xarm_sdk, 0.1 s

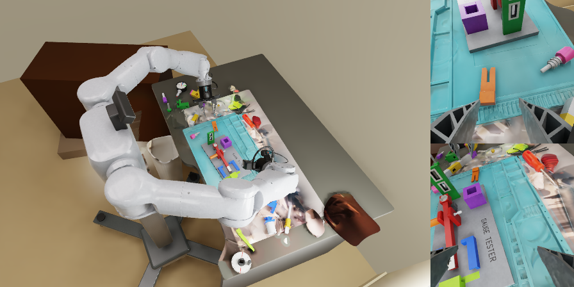R 496 -88 90, 2 76 -65, 94 -24 -25, 81. L 454 272 53, -12 -62 -77, -97 24 -4, 40. Camera 68 -577 1118, 26 51 -82, 89 -45 0
right.set_servo_cartesian([495.6, -88.3, 90.4, -159.3, -46.1, 60.4])
right.set_gripper_position(836)
left.set_servo_cartesian([454.1, 271.8, 52.8, -176.9, -39.2, -106.1])
left.set_gripper_position(415)

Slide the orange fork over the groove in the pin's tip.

right.set_servo_cartesian([495.7, -88.5, 90.4, -159.2, -46.1, 60.4])
right.set_gripper_position(850)
left.set_servo_cartesian([461.6, 271.4, 49.0, -178.2, -39.4, -105.3])
left.set_gripper_position(421)
